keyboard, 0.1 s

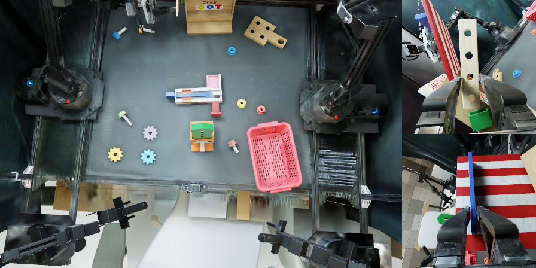R 85 725 580, -84 31 -46, -2 81 58, 8. L -87 870 612, 92 -26 -30, 1 77 -64, 29. Camera 1048, 0 98 18, 100 0 0

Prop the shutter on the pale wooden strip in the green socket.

R> x8 L> d1 w1 x13
